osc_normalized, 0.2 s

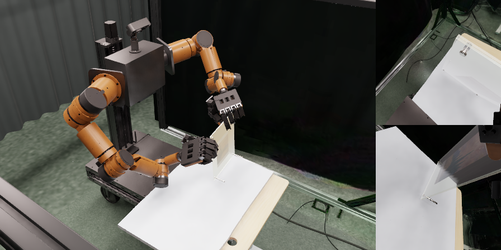R 556 -135 257, 39 77 -50, -92 32 -23, 12, tips -94 -81 141, -83 -95 139, -54 -103 133, -37 -90 42, -19 -109 34. L 550 -19 328, 7 8 -99, 98 -21 5, 0, tips -105 86 137, -86 97 133, -54 91 100, -37 91 43, -18 109 35. Camera 1210 -1358 1351, -46 68 -56, 83 56 0

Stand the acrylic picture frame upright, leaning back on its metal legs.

[0.012, 0.005, 0.000, 0.000, 0.000, 0.000, 0.86, -0.002, -0.006, -0.006, 0.002, 0.000, 0.006, -0.004, -0.009, 0.012, 0.000, 0.000, 0.000, 0.000, 0.000, 0.000, 0.000, 0.000, 0.000, 0.002, -0.003, 0.000, 1.00, 0.000, 0.000, 0.000, 0.000, 0.000, 0.000, 0.000, 0.000, 0.000, 0.000, 0.000, 0.000, 0.000, 0.000, 0.000]
